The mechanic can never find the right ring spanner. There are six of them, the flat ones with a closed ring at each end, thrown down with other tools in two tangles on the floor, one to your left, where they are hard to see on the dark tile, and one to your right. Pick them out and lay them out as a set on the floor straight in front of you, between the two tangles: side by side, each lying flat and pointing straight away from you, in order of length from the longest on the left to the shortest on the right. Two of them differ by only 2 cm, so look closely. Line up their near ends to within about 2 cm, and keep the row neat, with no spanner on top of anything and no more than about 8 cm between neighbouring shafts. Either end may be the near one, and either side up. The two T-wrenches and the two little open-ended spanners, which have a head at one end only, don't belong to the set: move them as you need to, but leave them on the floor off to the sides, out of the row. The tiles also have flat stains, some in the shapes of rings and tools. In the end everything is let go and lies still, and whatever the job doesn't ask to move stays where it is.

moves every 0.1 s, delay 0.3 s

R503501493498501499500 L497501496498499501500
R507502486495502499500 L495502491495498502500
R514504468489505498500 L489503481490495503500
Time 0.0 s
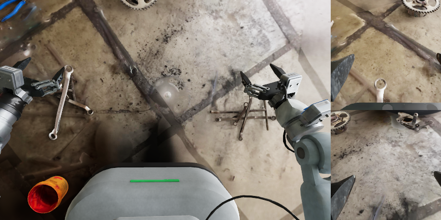C594 R580642280479560577597502525101e599574133 L421643281524559577596497473102e410580134

R521505455485507497500 L484503474486493504500
R523505445482508496500e510471476 L481502468483492505500
R525505442481509496500e513469479 L480502466481491505500e428448509
R524505443481508497500 L481502466482492505500e398421528
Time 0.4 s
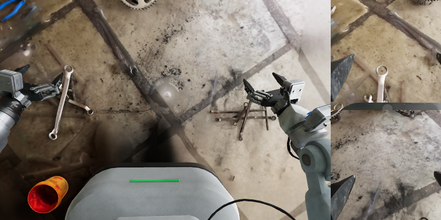C594 R586645268485571569598503518101e601569129 L417646273516571569598497480102e406576133

R524506445481508498500 L481510457478493506500e405416541
R521505453484505497500e549440510 L484512456478494505500e433432540
R516505460487504498500 L486509465482496504500e458451534
R510503474492503499500 L492504480490498502500
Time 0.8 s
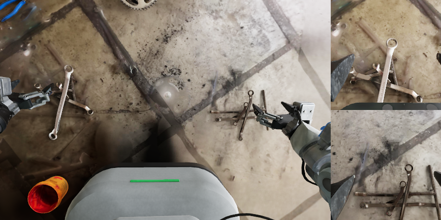C594 R597648246496587549600502503101e610555124 L409647262506585552600497493102e387561137

R507502484495501499500e515478508 L496503489495499501500
R502501493e512484508 L498501495e492488509
R502500498 Le493489509
hold
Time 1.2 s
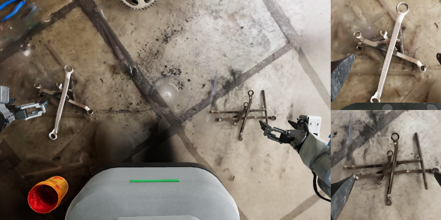C594 R602649234500593537600500499101e620541127 L405649251501593536600500498102e372546147

L501501498
hold
hold
hold
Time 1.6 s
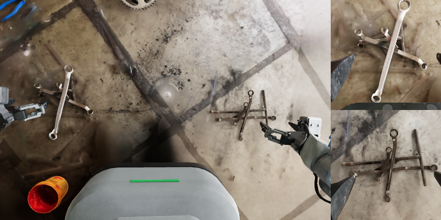C594 R602650234500593536600500499101e623538128 L405649251501593536600500498102e371544148

hold
L500503499500501500495
L500506498500502500495
L498515495499505500480e487479521
L496522493498508500483e484474529
L493529489497510501469
L493531489498509501478
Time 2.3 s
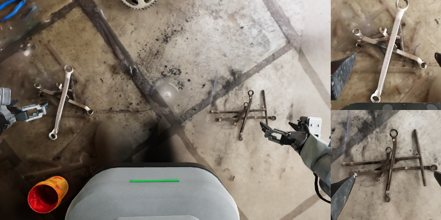C594 R602649234500593536600500499101e623537128 L406651251503593536600499495093e369542151

L493529490498509501468e495496519
L494527491498509501479e496497519
L493522494499508502476
L495519494499506501486
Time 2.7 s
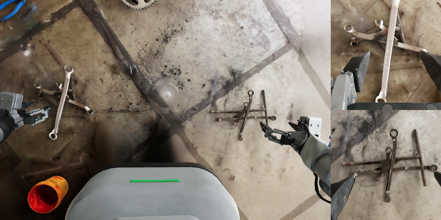C594 R602649234500593536600500499101e623537128 L405663247508594533598499481058e366537158

L497512497499503500488
L497508499499502500494e499499508
L498504500e498497507
L497501500
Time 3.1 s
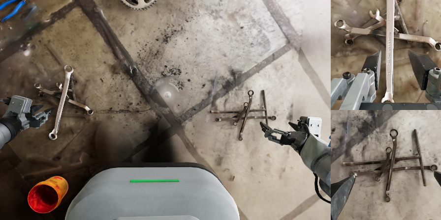C594 R602649234500593536600500499101e623537128 L404670244510595530596499471033e365537162

hold
hold
hold
hold
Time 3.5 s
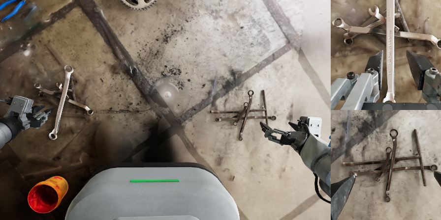C594 R602649234500593536600500499101e623537128 L403671244510595530596500470031e366540163

L499508502
L500515504
L501526505
L500533507
L499529505
L498529505e509522509
L499533505499499501500e510523512
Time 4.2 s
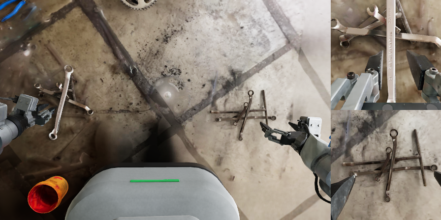C594 R602649234500593536600500499101e623537128 L404680246510595530595499470031e368546163

L500529502
L499521501
L497512501
L499507500
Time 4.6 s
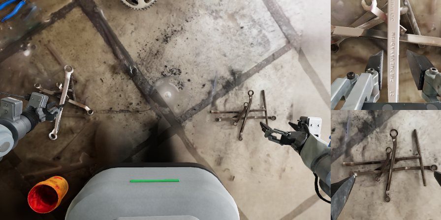C594 R602649234500593536600500499101e623537128 L404692247510595529596499471031e372556165

L500503501500501500470
L501501501500501500470
L500500501501500500480
L500500501501500500484
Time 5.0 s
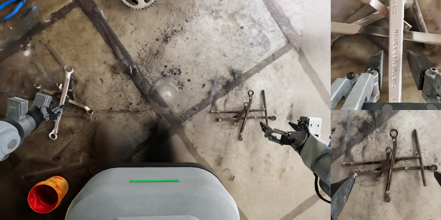C594 R602649234500593536600500499101e623537128 L404695247509595529596499471021e374559166

L500500501500500501484
L500500501500500501484
L500497501
L500494500
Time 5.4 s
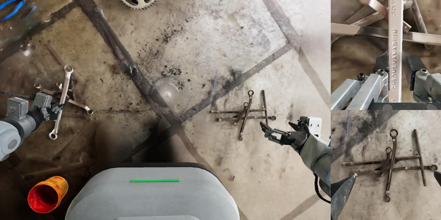C594 R602649234500593536600500499101e623537128 L404695247509595529596500471017e374558166

L501485500e491485505
L501478503e488479506
L502472505
L504469503
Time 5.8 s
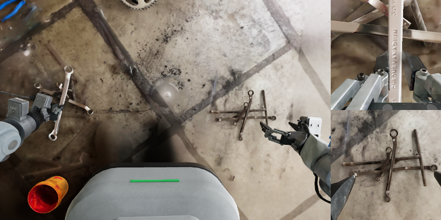C594 R602649234500593536600500499101e623537128 L403693246508595529596500472017e372556166

L503474502
L503479503
L503489502
L501495502
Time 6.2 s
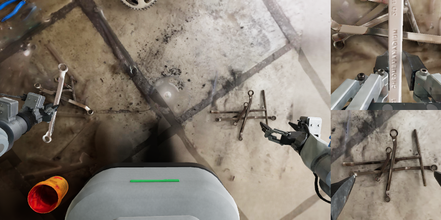C594 R602649234500593536600500499101e623537128 L403683247508595529596501471017e368548167

L501498502
L501498503
L501497503
L501497503
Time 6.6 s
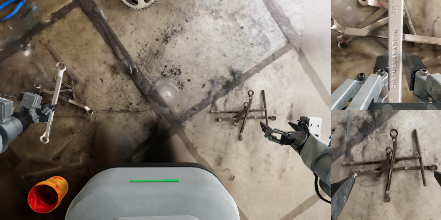C594 R602649234500593536600500499101e623537128 L404680247509595529596500471017e367546167

L501498503
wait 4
L508500502500499500490
L515500503
L535500506499496499490
L548500509498494499490
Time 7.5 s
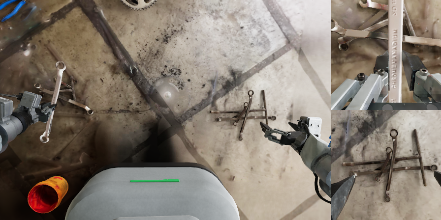C594 R602649234500593536600500499101e623537128 L404680248508595529596501472017e368548167

L565498512499494498490e521539508
L565497515499494499490e525541513
L568498513499494500490
L569499512499494499490
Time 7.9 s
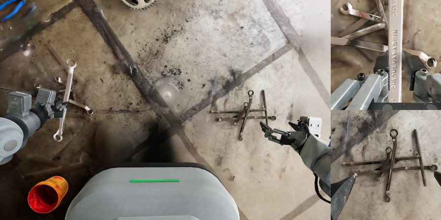C594 R602649234500593536600500499101e623537128 L420680251505596528598500480017e375559167

L569500511498494499490e540543518
L566500512498494499490e542538524
L562504513499494500490
L559509511499494500490
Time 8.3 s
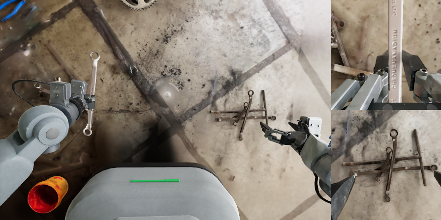C594 R602649234500593536600500499101e623537128 L450680258502597526600500491017e392579173

L545521506498495500490e534519525
L531529505498497500490e521509528
L510530503
L505526499
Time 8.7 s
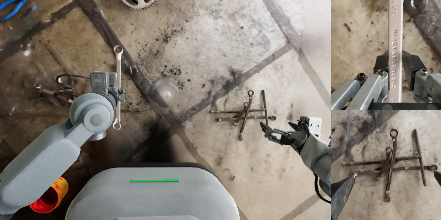C594 R602649234500593536600500499101e623537128 L471683262502597525600498499017e405589180

L499519497e496496514
L499512498e493493516
L498505501
L499503499
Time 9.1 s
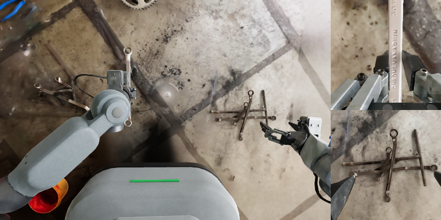C594 R602649234500593536600500499101e623537128 L473693263501597524600499500017e409591188

L500502498
L500502498
L500502498
L500501498
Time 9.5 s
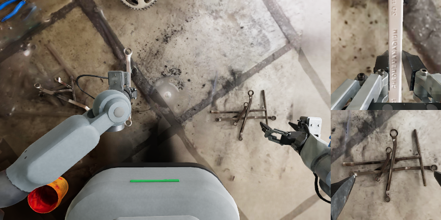C594 R602649234500593536600500499101e623537128 L473693263500597524600500499017e408590190

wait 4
L500503500
L500506500
L499505500
L501504501e496495512
L501505501e495494514
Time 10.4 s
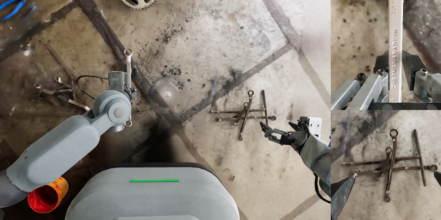C594 R602649234500593536600500499101e623537128 L473695263500597524600500499017e408590191

L499505502
L498505500
L500503500500500500514
L501501501501500500514e498498504
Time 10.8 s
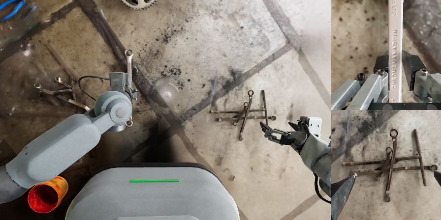C594 R602649234500593536600500499101e623537128 L473696263500597524600500499017e407589194

L501500501501500500513e498498504
hold
hold
hold
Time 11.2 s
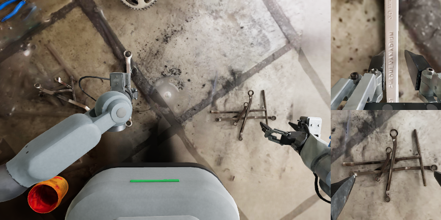C594 R602649234500593536600500499101e623537128 L473697263500597525600500499030e407588195

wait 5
L499493500
L499485500
L496467501500497500500
L493453501500495499500
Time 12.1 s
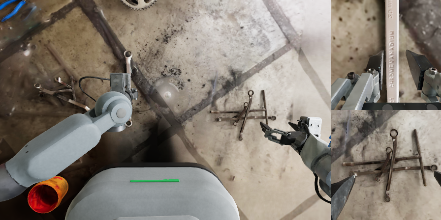C594 R602649234500593536600500499101e623537128 L473696263500597524600500499030e406588194

L474457500502486499500e474486490
L456468498502478500500e472485481
L444483494501474501500
L445489495502472500500
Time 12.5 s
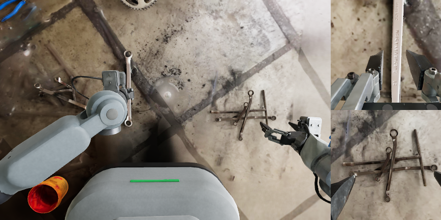C594 R602649234500593536600500499101e623537128 L468682262498597525600499510030e400585191

L442493493502472500500
L441493493501472501500
L441493493501472501500
L442493494501471501500e490491477
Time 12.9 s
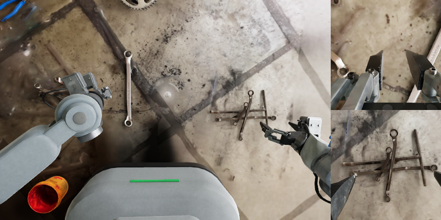C594 R602649234500593536600500499101e623537128 L445677259488596524588499547030e391579183

L442494494501473502500e492492480
L445494495501474501500
L452496495500478501500
L460497496500482502500
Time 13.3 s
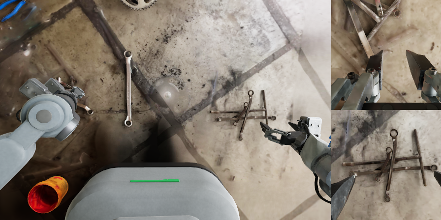C594 R602649234500593536600500499101e623537128 L423674256479596518563499577030e386575175

L474498497500488501500
L482499497500493501500
L491499499500496501500
L496500499e497497502
